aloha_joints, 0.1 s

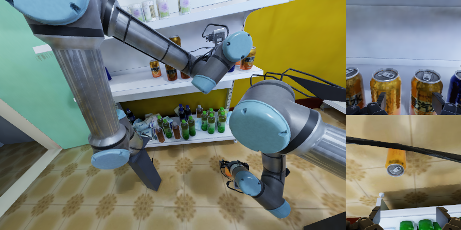R joints 160 -14 122 -224 -128 52, 193 -51 259, 69 11 -71, -16 99 0, 88. L joints -142 -103 -116 -10 155 -227, 423 112 818, 89 33 -33, 35 -94 0, 74. Camera -261 41 997, 70 37 -61, 34 -92 -17
[-2.482, -1.806, -2.018, -0.181, 2.698, -3.955, 0.85, 2.789, -0.253, 2.128, -3.902, -2.231, 0.900, 1.00]

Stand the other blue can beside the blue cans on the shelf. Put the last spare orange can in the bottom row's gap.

[-2.497, -1.856, -1.953, -0.220, 2.707, -3.978, 0.84, 2.795, -0.195, 2.105, -3.932, -2.234, 0.906, 1.00]
